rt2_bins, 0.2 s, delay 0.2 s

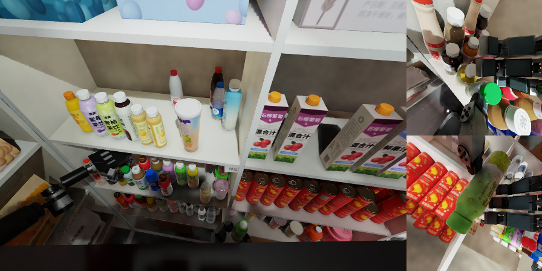R 252 -166 76, 86 -50 -10, -51 -86 -6, 27, tips -112 -59 135, -119 -122 126, -81 -124 123, -49 -130 117. L 534 405 151, 9 23 -97, 99 -11 7, 0, tips -108 69 128, -114 118 127, -52 83 92, -31 101 83. Base. Camera 40 0 951, 68 -1 -74, -1 -100 0

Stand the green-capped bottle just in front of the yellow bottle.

0 128 128 128 128 128 128 200 128 128 128 128 128 128 128 128 128 128 128 128 125 129 130 128 126 131 255 128 128 128 128 128 128 128 128 128 128 128 128 128 128 128
